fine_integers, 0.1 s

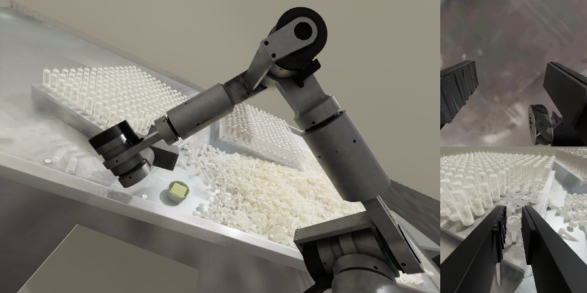R 770 -332 106, 74 -55 -38, -60 -80 -1, 17. L 447 445 -427, 31 0 -95, -3 -100 -1, 72. Base. Head -46 41. Camera 322 -22 478, 50 -72 -49, -59 -69 41
76959,-33207,10557,22279,-7474,15041,1673,44708,44476,-42712,-30977,482,-4896,7195,0,0,0,-8013,7156

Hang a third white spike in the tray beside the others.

76970,-33216,10021,22268,-7477,15045,1128,44732,44454,-42711,-30980,489,-4908,7195,0,0,-2,-7991,7145
